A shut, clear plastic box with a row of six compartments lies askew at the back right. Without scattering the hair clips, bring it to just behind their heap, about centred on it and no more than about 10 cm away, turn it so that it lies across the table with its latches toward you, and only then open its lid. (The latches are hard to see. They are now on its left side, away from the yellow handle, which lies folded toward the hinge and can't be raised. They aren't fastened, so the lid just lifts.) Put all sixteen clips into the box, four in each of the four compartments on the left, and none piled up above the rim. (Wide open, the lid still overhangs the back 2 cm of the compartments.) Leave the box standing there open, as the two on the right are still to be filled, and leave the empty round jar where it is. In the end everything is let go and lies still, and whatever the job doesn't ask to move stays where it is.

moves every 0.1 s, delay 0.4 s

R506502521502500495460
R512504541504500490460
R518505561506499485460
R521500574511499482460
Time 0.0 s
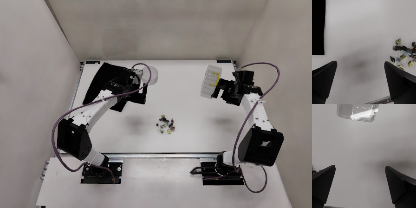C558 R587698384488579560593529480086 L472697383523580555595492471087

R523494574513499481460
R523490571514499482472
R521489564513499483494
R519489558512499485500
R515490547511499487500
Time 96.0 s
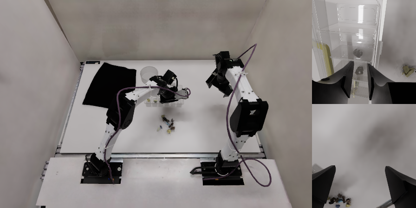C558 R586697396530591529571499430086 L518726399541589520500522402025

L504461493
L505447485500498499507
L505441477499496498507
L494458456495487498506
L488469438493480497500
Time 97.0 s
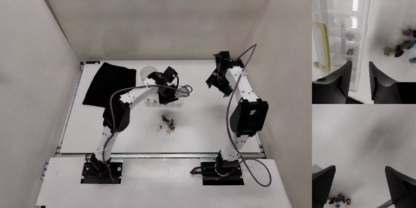C558 R586697396530591529571499430086 L514714391535592519508517402031

L494517455495469492500
L500521471498476492500
L504523482499480492500
L509515493502487492500
L512507499504492492500
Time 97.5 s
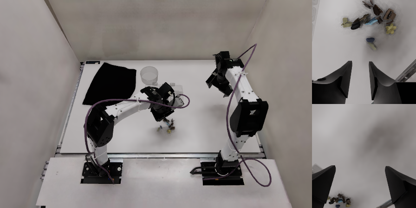C558 R586697396530591529571499430086 L503714362527594519544505410031

L513499501505496492500
L512498500504498493500
L509497498503499494500
L508497497503500495500
L507497497503500495500
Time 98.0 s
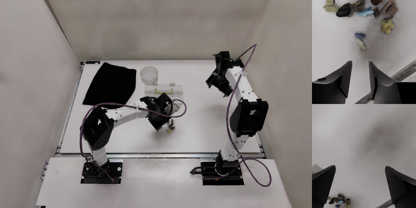C558 R586697396530591529571499430086 L501723355524595519560501420031

L506497497502500496500
L506496496502500496500
L506496496502500496500
L506496496502500496500
L506496496502500496500
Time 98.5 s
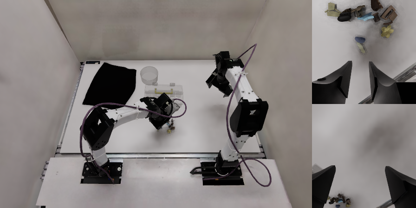C558 R586697396530591529571499430086 L502723356526594521561501421031

L506496496502500496500
L506496496502500496500
L506496497502500496500
L505495499502500497500
L504496501502500497500
L502498501
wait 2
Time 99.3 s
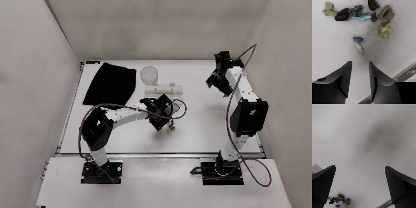C558 R586697396530591529571499430086 L502723355528594522561500421031

hold
hold
hold
hold
hold
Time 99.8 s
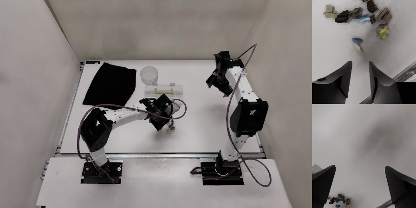C558 R586697396530591529571499430086 L503722355529593523562500421031

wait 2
L502510500500500501507
L504519500500500501507
L504526500500500501505
L503529500
L502529501
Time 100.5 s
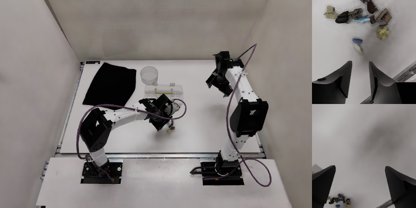C558 R586697396530591529571499430086 L503722355530593523562500421032

L502524502
L502521502
L502519502
L500521501
L499522500498500502500
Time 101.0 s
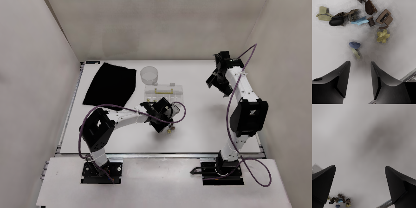C558 R586697396530591529571499430086 L504728354530592524561500421038

L499522500498500502500
L499521500
L500519501498500502500
L499516501498500503500
L499514500498500503500
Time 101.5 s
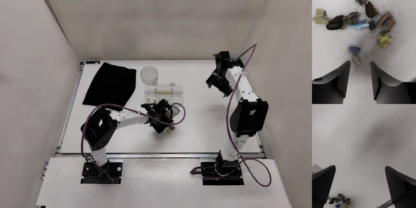C558 R586697396530591529571499430086 L504731355531592524561500421038

L498512500498500503500
L499511500498500503500
L499511500498500503500
L499511500498500502500
L499511500498500502500
